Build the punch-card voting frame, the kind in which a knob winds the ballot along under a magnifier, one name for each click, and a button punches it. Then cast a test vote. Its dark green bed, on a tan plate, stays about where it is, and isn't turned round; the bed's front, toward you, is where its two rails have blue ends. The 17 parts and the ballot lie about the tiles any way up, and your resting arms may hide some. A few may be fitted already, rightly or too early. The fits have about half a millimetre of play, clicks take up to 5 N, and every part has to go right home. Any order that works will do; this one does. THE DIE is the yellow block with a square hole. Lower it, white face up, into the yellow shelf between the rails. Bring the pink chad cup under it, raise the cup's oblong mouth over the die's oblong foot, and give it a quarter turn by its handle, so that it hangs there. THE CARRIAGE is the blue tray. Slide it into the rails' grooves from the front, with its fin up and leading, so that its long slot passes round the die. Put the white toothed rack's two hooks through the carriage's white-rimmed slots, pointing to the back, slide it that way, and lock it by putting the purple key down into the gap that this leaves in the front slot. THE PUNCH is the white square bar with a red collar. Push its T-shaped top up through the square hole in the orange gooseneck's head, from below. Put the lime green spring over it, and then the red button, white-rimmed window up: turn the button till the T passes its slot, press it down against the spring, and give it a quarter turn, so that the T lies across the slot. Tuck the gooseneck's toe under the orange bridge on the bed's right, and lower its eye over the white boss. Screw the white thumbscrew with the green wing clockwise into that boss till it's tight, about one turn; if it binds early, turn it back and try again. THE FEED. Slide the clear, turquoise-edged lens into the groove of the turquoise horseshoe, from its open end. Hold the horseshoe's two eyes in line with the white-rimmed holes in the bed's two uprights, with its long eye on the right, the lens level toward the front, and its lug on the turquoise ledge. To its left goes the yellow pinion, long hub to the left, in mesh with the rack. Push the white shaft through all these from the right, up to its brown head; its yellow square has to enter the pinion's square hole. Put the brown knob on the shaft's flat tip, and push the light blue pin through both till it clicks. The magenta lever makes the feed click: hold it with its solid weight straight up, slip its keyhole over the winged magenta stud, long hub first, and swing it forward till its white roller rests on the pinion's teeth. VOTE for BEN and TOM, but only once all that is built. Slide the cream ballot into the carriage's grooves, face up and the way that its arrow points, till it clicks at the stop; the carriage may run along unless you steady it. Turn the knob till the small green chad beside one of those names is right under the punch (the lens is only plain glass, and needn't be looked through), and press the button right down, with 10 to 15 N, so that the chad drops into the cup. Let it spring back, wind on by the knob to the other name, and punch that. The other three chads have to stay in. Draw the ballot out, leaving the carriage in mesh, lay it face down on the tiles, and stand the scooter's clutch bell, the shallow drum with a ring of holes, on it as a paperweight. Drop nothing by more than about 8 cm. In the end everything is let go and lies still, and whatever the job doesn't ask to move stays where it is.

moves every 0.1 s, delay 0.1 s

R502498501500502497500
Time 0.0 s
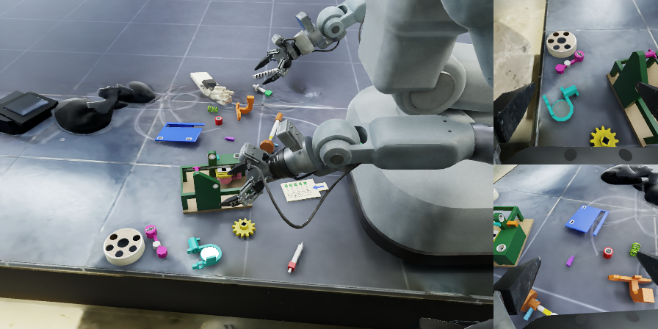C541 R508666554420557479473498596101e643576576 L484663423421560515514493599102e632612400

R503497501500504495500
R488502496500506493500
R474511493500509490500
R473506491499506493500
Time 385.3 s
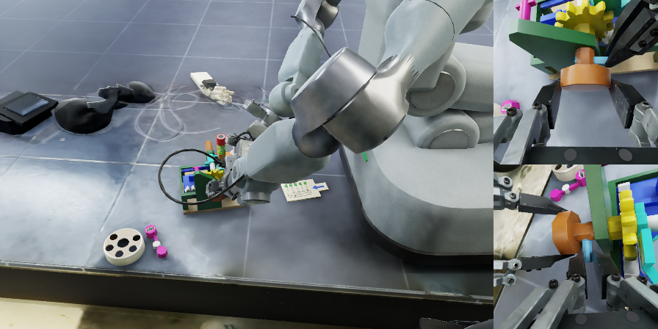C541 R483693449443569456471533590016e554610562 L481692444466577554594528518057e533565356

R508507502 L500500500500500500494
R509508502 L500500500500500500492
R508508502 L500500500500500500494
R507506501
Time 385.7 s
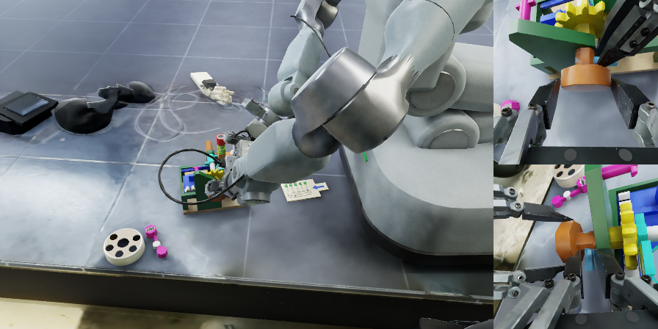C541 R484694449443570456471533590016e554610562 L481692444466577554594528518053e533565356

R505504501
R503503500
R502502500
R504497502 L501499499500500500504
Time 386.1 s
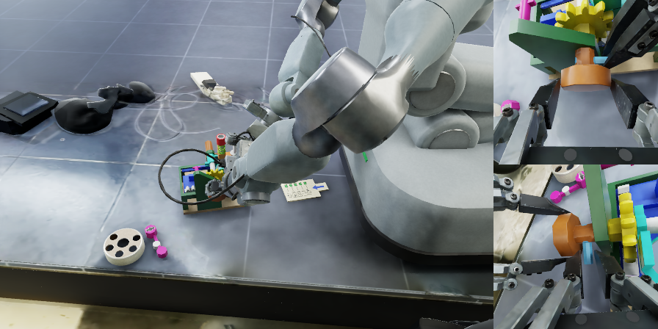C541 R485695449444570456471533590016e554610563 L481692444466577554594528518052e533564356

R506493504 L501498498
R509489505 L503494494500500500505
R511486505 L505490491
R509488503 L506490491
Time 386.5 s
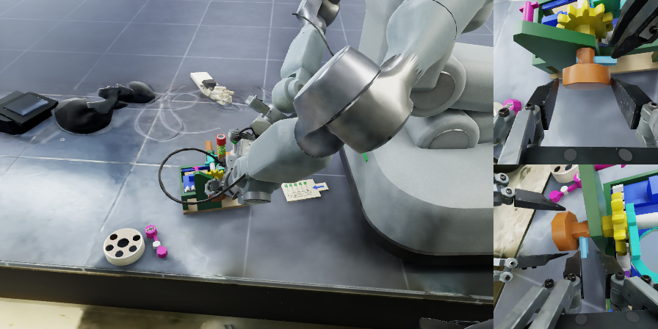C541 R488692452444571457472532590016e555609566 L481689442466577554594528519057e534563354

R506492501 L506491494
R504494500 L505493495
R504495501 L504495495
R503495501 L504495495
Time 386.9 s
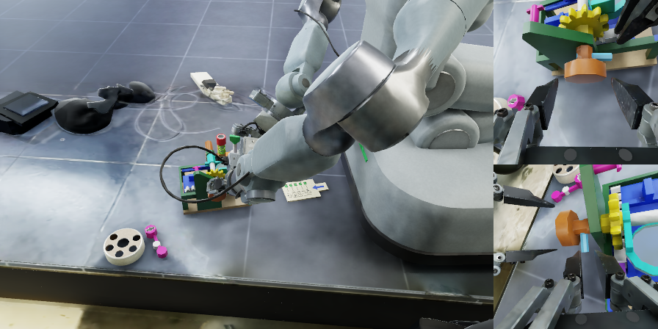C541 R490689453444571457471533590016e556608568 L483686440466577554594528519058e537560351

R503496501 L504495494
R503496501 L504495495
R502497500 L503497496
R501498499 L502499498
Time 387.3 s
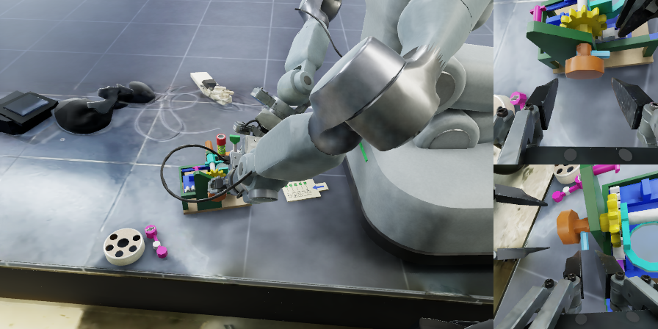C541 R491688454444571457471533590016e557607569 L484684439466577554594528519058e538559350

R501498499 L501501499
hold
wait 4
L501497496500497499500
L502493492501494498500
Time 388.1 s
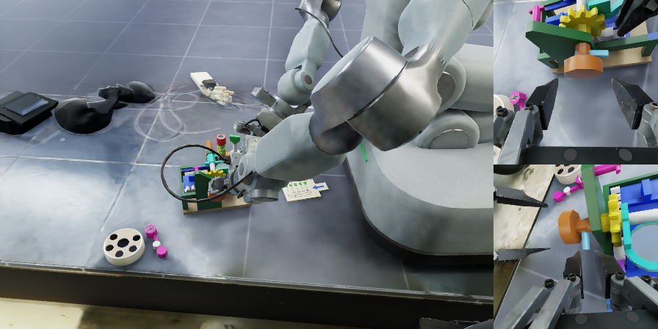C541 R491688454444570456471533590016e557607569 L485684438466578553594527520058e539558349

L498493490502488497500
L493495490502484496500
L490500489502483495500
L485504487502483495500
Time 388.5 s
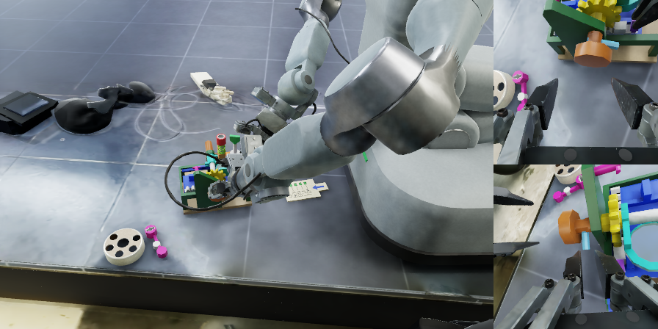C541 R491688454444570456471533590016e557607569 L482683434460579547589521540058e542559347

L479508484502483496495
L475511481502482496495e503514502
L473514481502483496493e502516504
L472515481502483496500
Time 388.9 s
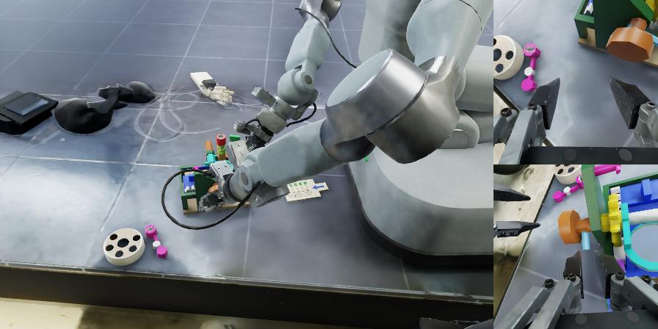C541 R491688454444570456471533590016e557607569 L474687428455580539578513562052e542562348

L481510487500489497500
L480510487500490497500
L475514484502486496500
L479511486501489498500
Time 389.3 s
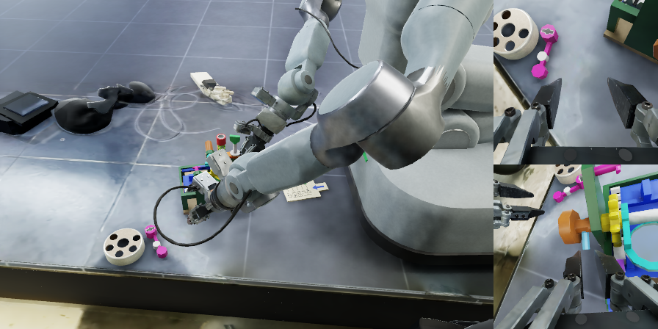C541 R491688454444570456471533590016e557607569 L465692423454582533565507575050e541567351

L480512485500488498493
L477516485501485496493
L482510490501490498495
L484509489500490498500e500513507
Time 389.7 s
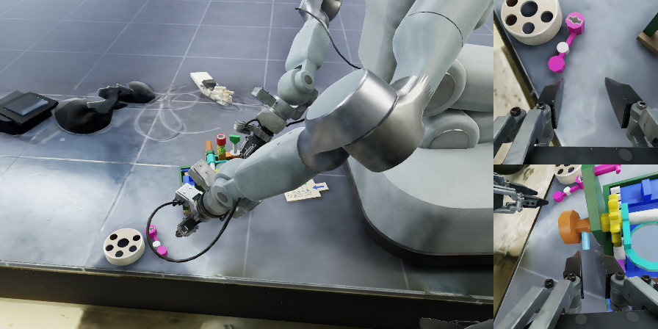C541 R491688454444570456471533590016e557607569 L456697417452584525551503586044e538572355

L484512489501487496500e499516509
L485509493502489497500
L487509493501490498500
L489509494500490498500
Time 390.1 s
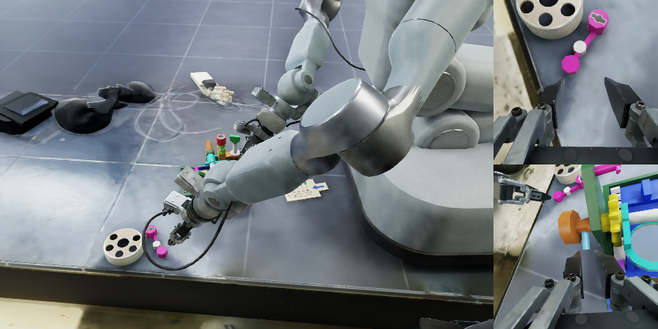C541 R491688454444570456471533590016e557607569 L451701415453586520539500592043e537576358

L491508497501491498500
L492506496501492498500
L495504496500495499500
L495504498500497499500
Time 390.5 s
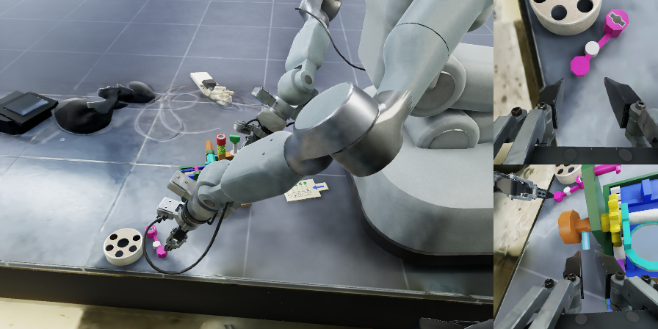C541 R491688454444570456471533590016e557607569 L448704414453587516529498596043e536579361

L496505499500497499500
L495505499500496499500
L495506499500496499500
L496504499
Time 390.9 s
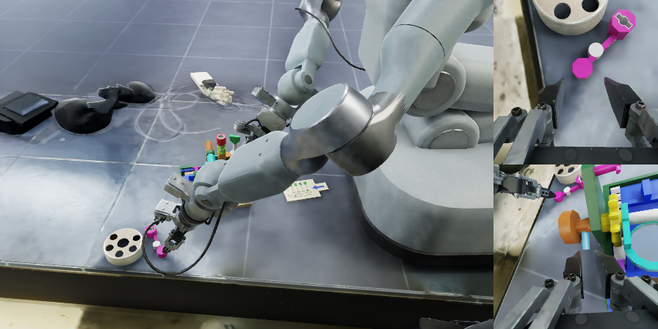C541 R491688454444570456471533590016e557607569 L447706415454588514525497597043e535580363

L498502498
L499500498
hold
hold
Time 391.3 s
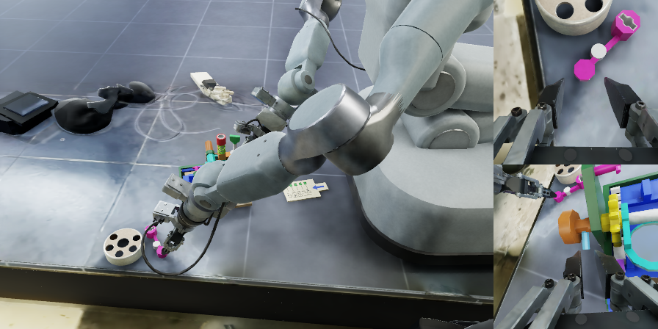C541 R491688454444570456471533590016e557607569 L446706414454588514524498597043e534582365

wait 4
L499505502499498500500
L497510503498497500500
L495511505
L493510500
L495506497
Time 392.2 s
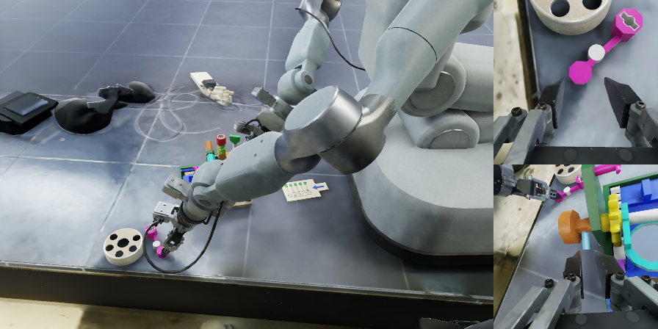C541 R491688454444570456471533590016e557607569 L444710415454588511522499598043e533584368

L496505498
L496506500
L496507501
L497505500
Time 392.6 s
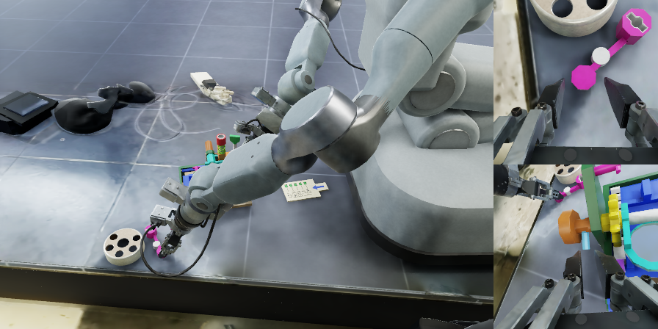C541 R491688454444570456471533590016e557607569 L443712416454588511521499598043e532586370

L497505499
L497505499
L498504500500500500460
L499502499500500500460
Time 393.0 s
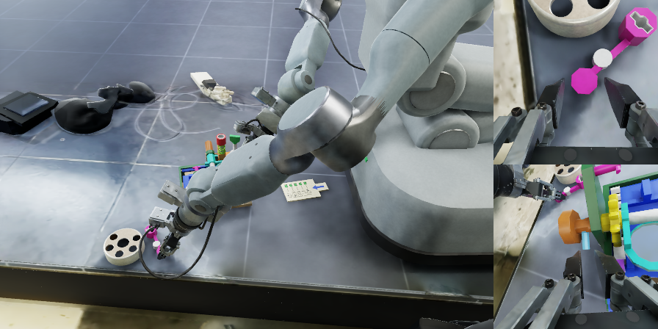C541 R491688454444570456471533590016e557607569 L442714416454588511521499598031e532587372

L500501500500500500470
L500500500500500500475
L500500500500500500475
L500500500500500500475
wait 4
R502497502501497501500 L501491500499501501490
R504493505502494502500 L502481501498502502490
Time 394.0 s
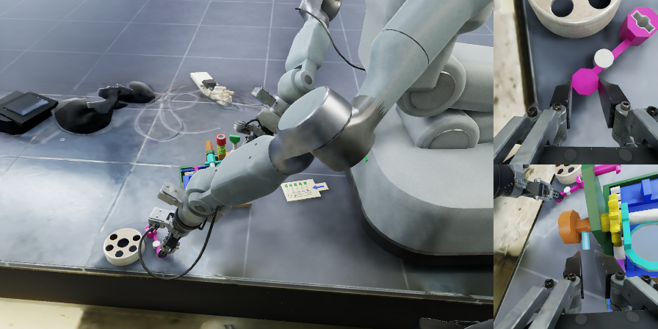C541 R492687454445571456468532589016e556605571 L443712415453588510522501598027e532585370

R502488506504489504500 L501478504494506507490
R500486505506485506500 L501480507491510510490
R496484507506484507500 L506483510490511510490
R496484508506484507500 L504481507490510512490
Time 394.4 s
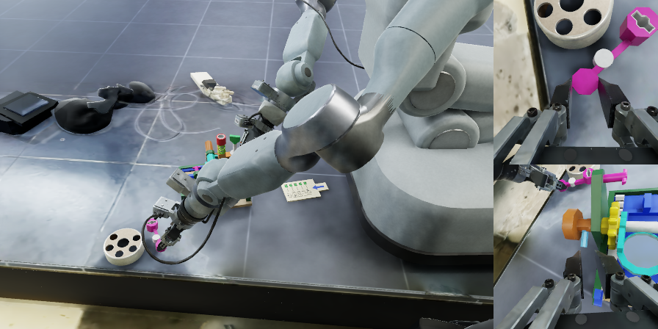C541 R492683457449570451450522584016e553600576 L443705415444582504531516594027e533583367

R493482510506484507500 L505481509491510512490
R493481509506484506500 L507482508490510512490
R490479511506484506504 L506481508490510513490e508502494
R489478511506484507500 L506481509491510512490e508503494
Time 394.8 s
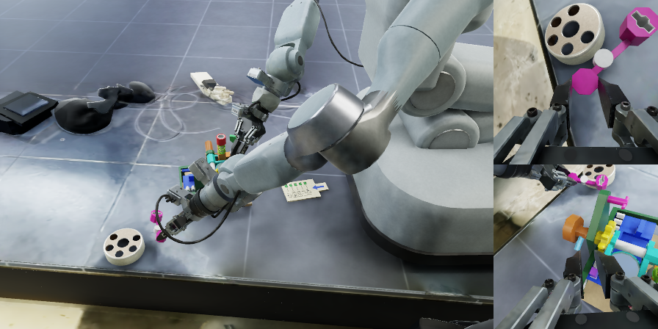C541 R490676463455570445430510571017e548590583 L445698418429570501539538584027e535582364

R487477513507484507508 L508482508491509512490
R487477513507484506506 L507480508491509513490
R484475513506484507508 L509482509491508513490
R484475514506484507505 L509481508491508513490
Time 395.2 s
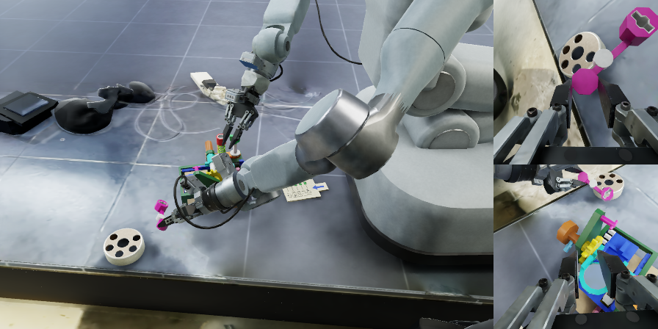C541 R484666470463572442413495549026e542577589 L448690420416553502539559571027e537583363

R484476515506485507507e485466509 L509481511491509513490
R483476514507485507505e485466507 L509481510492509514490
R484477514507484507507 L510482510492508514490
R483478514506484506505 L510483509491507514490
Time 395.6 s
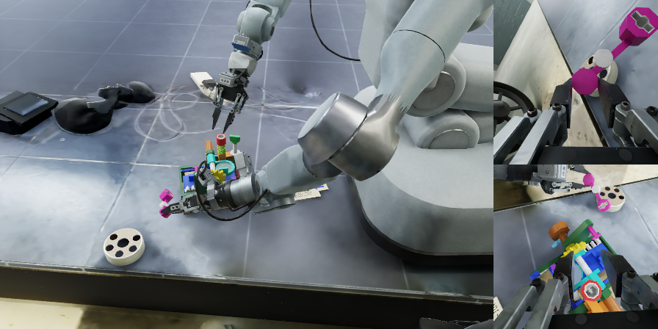C541 R478657475470574440405482525033e538565592 L451682424407535507532575557027e538585364

R482481515507485506508 L509482510491508514490e506509502
R481481514507485507506 L508483509491508514490e507509501
R483483512506485507505 L508483506491507514490
R483486511507485507500 L508482507490507514490
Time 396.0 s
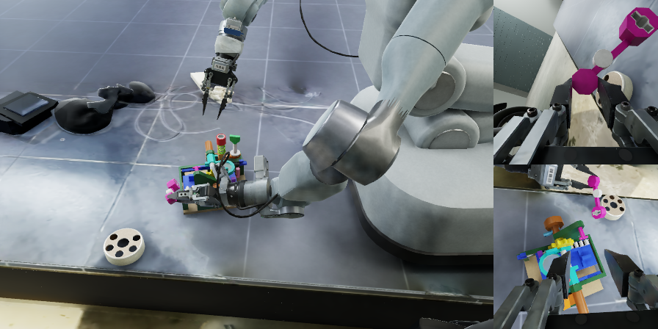C541 R472650481477578441404472500040e534557592 L454675427402516514521588543027e539588366

R485489509507484507500 L509483509490507514490
R486490505506484507500 L509483509491507515490e509510502
R487495504506485506500 L509484509491508515490e512511500
R488498502507485506500 L508485505491506514490
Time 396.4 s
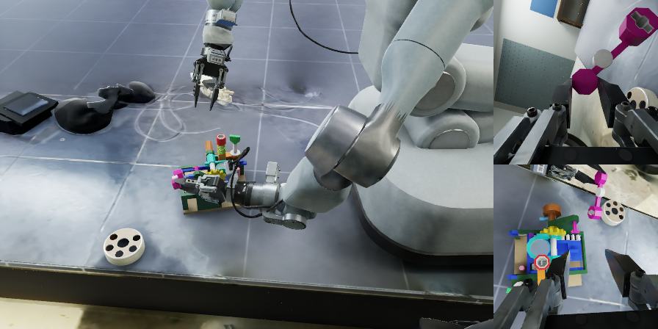C541 R467647483483581443409465478041e530553590 L458669431403500524507595530027e540591367

R489503500507485506500 L506483506490506514490
R491506497506484506500 L508484511490508515490
R493511495505489504500 L508485510491508515490e511509499
R493513493503494503500e485498486 L507486509490507514490e515509497
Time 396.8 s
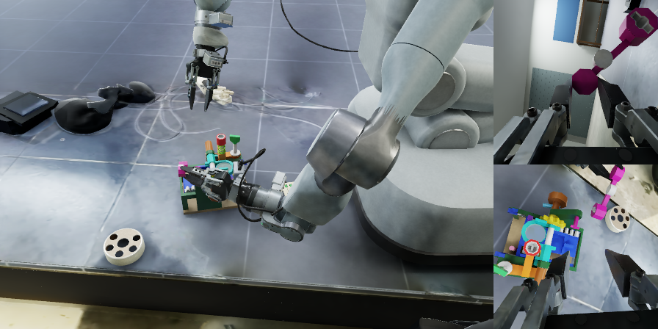C541 R464649482487584447419460456041e524551585 L461663436409483537488598517027e542593368

R496509495501497501500 L506487504490505514490
R497503500 L506485507490507514490
R497499502 L507487510490508514490
L507487510489508514490e507503497
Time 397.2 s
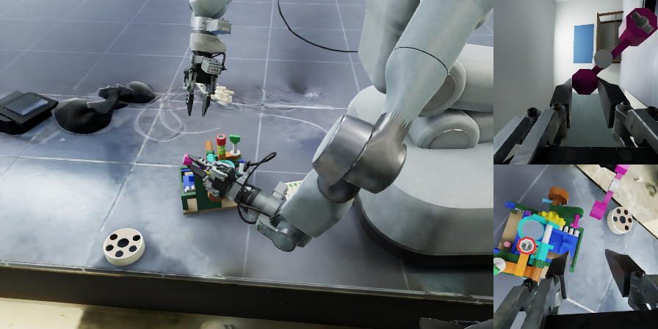C541 R463652480488584448421460454041e521551583 L464657440419471551468595503027e544595368

L507488511489508514490e510503495
L504489504490505513490
L504489507489507513490
L505489510488508513490
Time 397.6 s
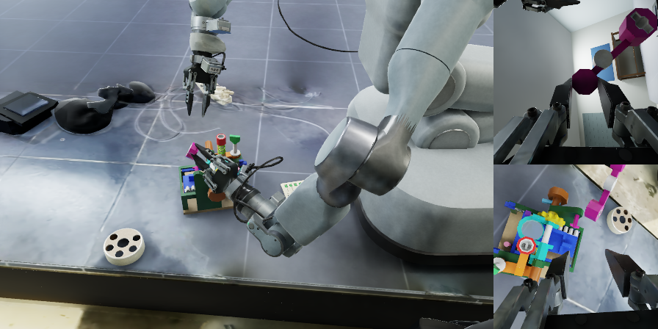C541 R463651480488584448421460454041e521550583 L466653443430467563452588494027e545594367

L505490509488507513490e502495493
L506491510488508512490e505495491
L502491507488506512490
L502490509488507512490
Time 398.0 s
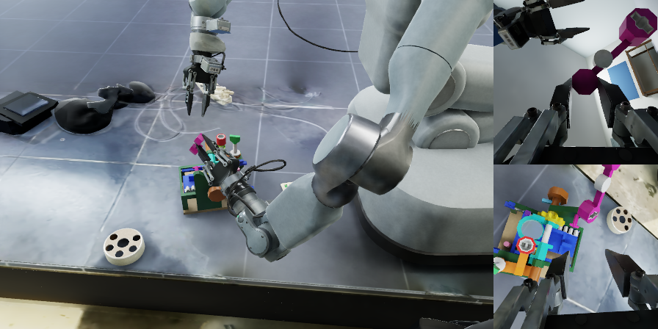C541 R463651480488584448421460454041e521550583 L468650447446469578434574484027e543590364

L504492512487508511490
L504493512487508511490e498486489
L503493511487508510490e500486488
L500492510487506509490
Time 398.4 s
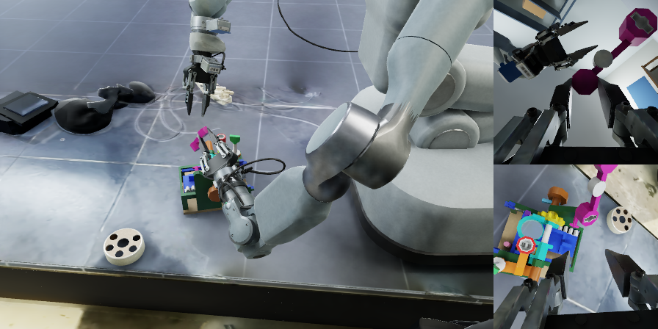C541 R463651480488584448421460454041e521550583 L470648452460480589423559478027e540583361

L501492512486507510490
L503493514486508509490
L502495514486508508490e496479490
L502495514485507508490e499480489
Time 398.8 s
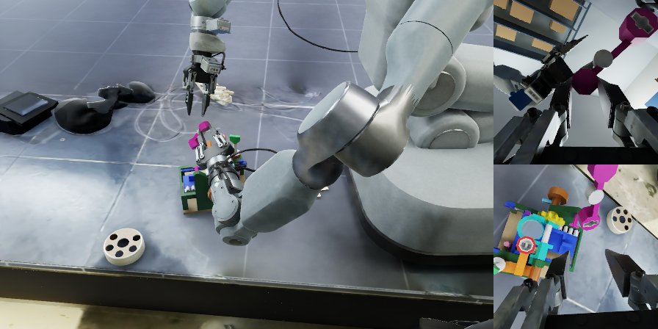C541 R463651480488584448421460454041e521550583 L470647456471496596414546476027e537575358

L498494514485506507490
L500493516486507507490
L501494511492504504490
L501496509e503501498
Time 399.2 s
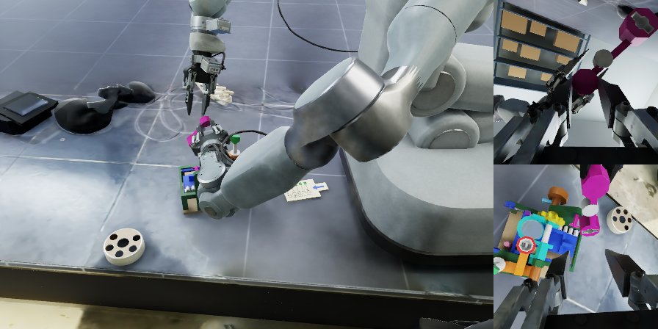C541 R463651480488584448421460454041e521550583 L469646461478512597409533475027e535568355

L501501509e506508499
L499498509
L499498509500501501490
L499498509
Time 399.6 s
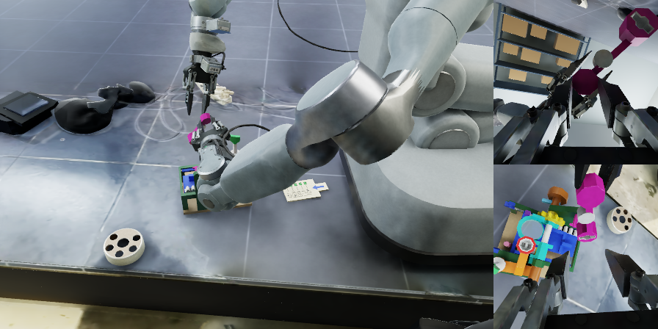C541 R463651480488584448421460454041e521550583 L469646464478513597409534475027e535569356

L498498508
L498499506e504506499
L499499504e505506498
L498498501
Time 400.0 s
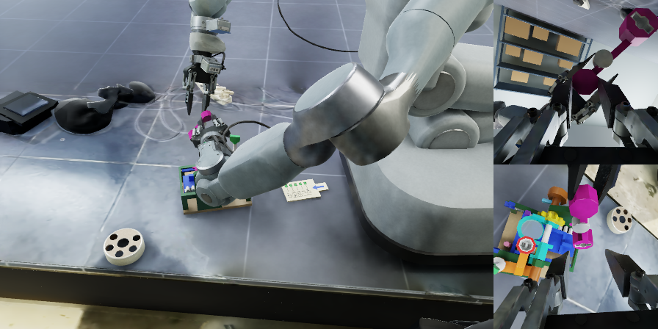C541 R463651480488584448421460454041e521550583 L469646466479512597409533476027e535570356

L498498499
L498499499
L499499499
hold
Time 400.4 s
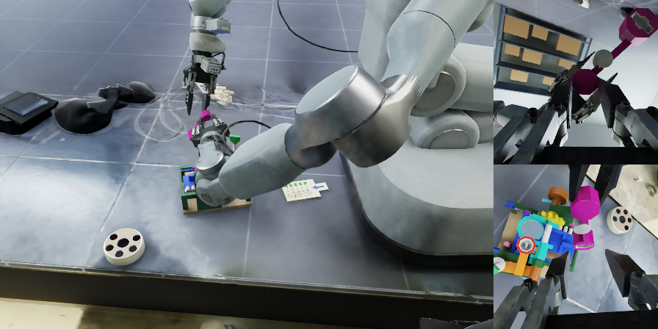C541 R463651480488584448421460454041e521551582 L469646466479512597409533476027e536571356

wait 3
R499505497501499500500
R498510494501498500500
R499514491
R499516491
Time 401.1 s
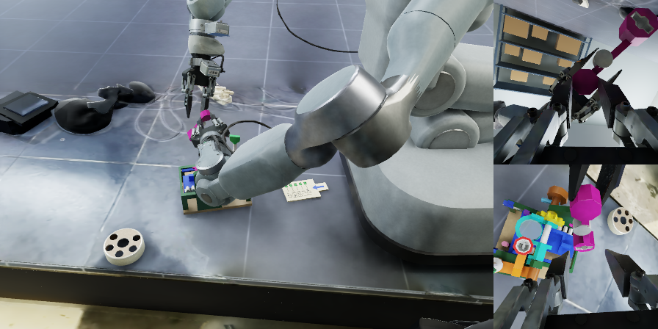C541 R462655478489585448422460452041e519552580 L469646466479512597409533476027e536571356

R499516491
R499514492
R499510495
R499508495
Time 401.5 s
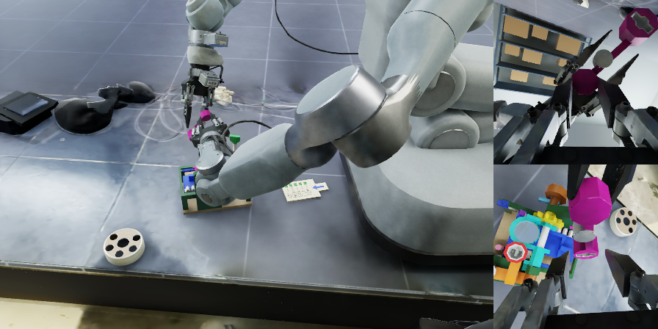C541 R461659476489585448421461452041e517555577 L469646466479512597409533476027e536571356

R499508495
R500508495
R500508496
R500506496
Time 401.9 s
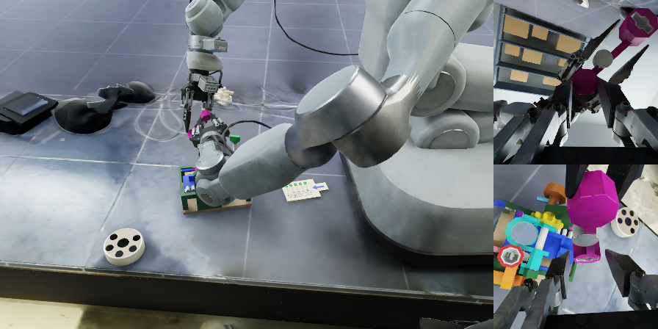C541 R461662474489585448421461452041e516556575 L469646466479512597409533476027e536571356

R500505496
R500505496
R500504497500499500460
R501503499500499500460
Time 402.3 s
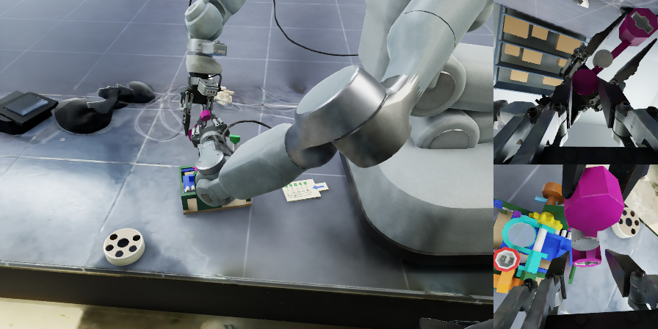C541 R461664473489585448422461452030e516557574 L469646466478512597409533475027e536571356

R500501499500500500471
R501501499501500500470
R501501499501500500470
hold
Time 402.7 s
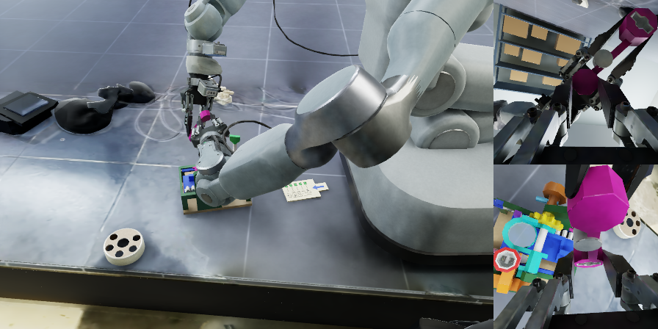C541 R461664473489585449422461452030e515557574 L469646466478513597409533475027e536571356

hold
hold
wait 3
L500499501499500500514
L500499501499500500509
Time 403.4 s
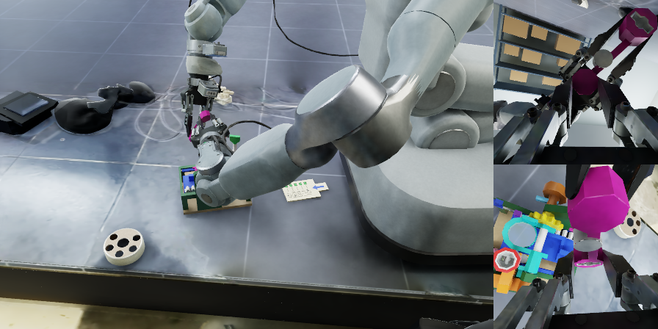C541 R461664473489585449422461452031e515557574 L469646466479513597409533475027e536571356

L500499501500500500507
L499503498
L498503498
L498502498
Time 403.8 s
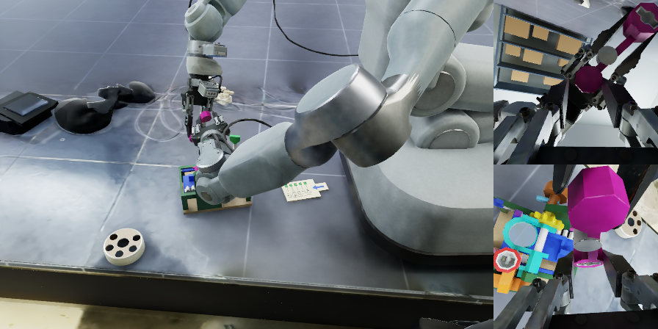C541 R461664473489585449422461451031e515557574 L469645467479513597409533476035e536570356

L500501492
L502499487
L503498483
L503497486
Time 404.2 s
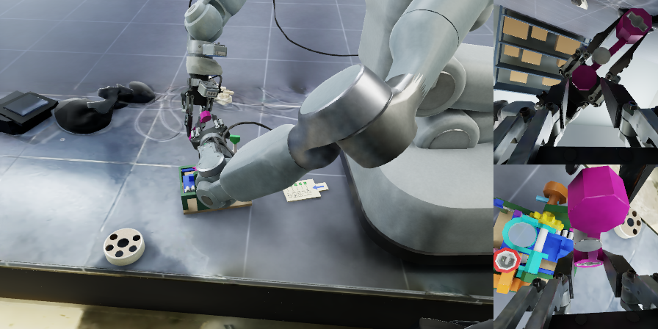C541 R461664473489585449422461451031e515557574 L469645462478513597409533475035e537570354

L503497488
L502498494e509504495
L502498495e509505495
L502497494
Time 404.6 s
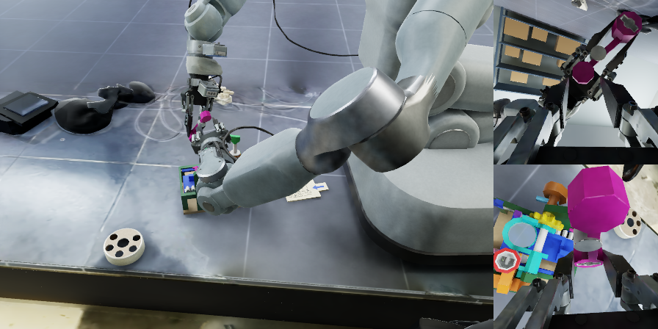C541 R461664473489585449422461451031e515557574 L470645458479513597409533475035e540569352

L501498492
L502498493
L501498493
L501498494
